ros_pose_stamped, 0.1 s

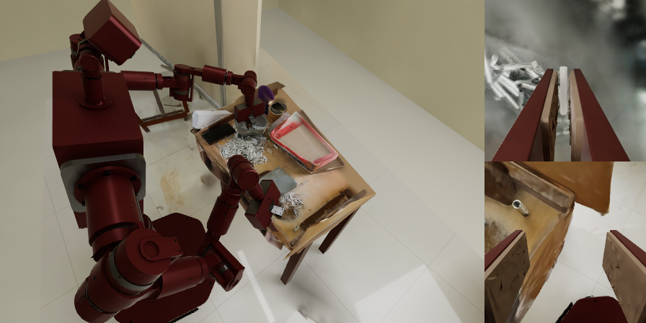R 401 -289 132, 32 -39 -86, -77 -64 0, 42. L 573 267 38, 0 0 -100, -100 -3 0, 5. Camera 135 -580 934, 27 57 -78, 90 -43 0
right_pose: {position: {x: 0.4007, y: -0.2891, z: 0.1318}, orientation: {x: 0.873, y: -0.411, z: 0.237, w: 0.110}}
right_gripper: {position: 0.0420}
left_pose: {position: {x: 0.5729, y: 0.2670, z: 0.0382}, orientation: {x: 0.719, y: -0.695, z: 0.001, w: 0.001}}
left_gripper: {position: 0.0048}

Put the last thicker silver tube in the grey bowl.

right_gripper: {position: 0.0422}
left_pose: {position: {x: 0.5730, y: 0.2660, z: 0.0290}, orientation: {x: 0.718, y: -0.696, z: 0.001, w: 0.000}}
left_gripper: {position: 0.0213}
